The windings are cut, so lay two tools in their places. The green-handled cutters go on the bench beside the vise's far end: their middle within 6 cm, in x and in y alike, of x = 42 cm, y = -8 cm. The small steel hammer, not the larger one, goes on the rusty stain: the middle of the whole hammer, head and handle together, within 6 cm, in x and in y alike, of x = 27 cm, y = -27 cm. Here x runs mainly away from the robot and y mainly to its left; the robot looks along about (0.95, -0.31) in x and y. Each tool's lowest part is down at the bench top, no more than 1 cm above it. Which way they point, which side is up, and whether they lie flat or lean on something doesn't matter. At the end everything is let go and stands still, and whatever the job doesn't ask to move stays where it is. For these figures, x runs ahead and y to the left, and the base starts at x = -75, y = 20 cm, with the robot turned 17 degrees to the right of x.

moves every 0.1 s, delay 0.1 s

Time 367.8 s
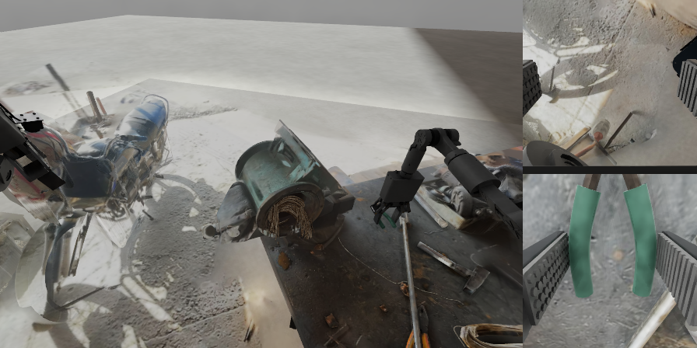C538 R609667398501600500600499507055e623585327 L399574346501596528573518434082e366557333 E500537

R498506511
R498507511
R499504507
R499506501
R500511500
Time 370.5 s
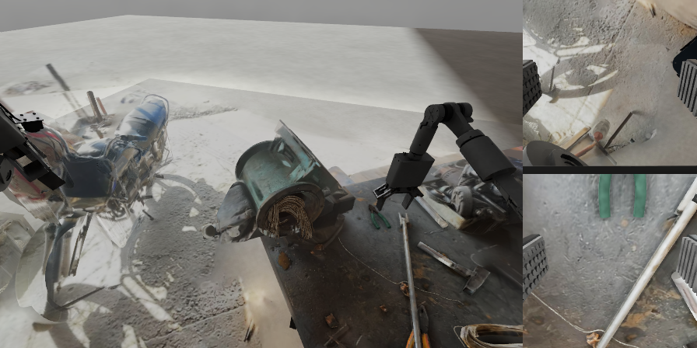C538 R607647393500600500600500508078e629582326 L399574346501596528573518434082e366557333 E500537

hold
hold
hold
hold
hold
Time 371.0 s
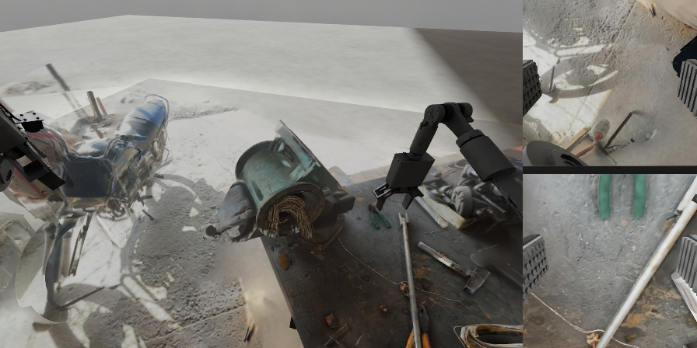C538 R607647393500600500600500508078e630582326 L399574346501596528573518434082e366557333 E500537

hold
hold
hold
hold
hold
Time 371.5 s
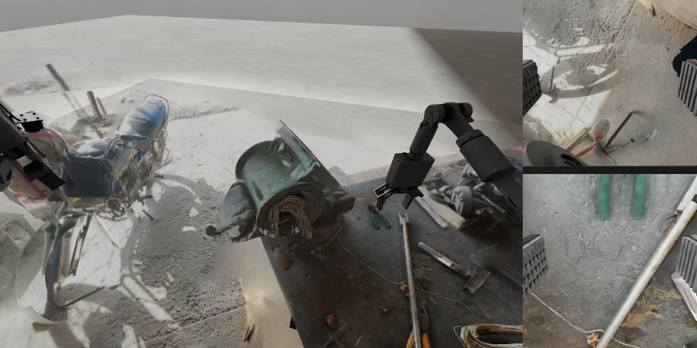C538 R607647393500600500600500508078e630582326 L399574346501596528573518434082e366557333 E500537

done
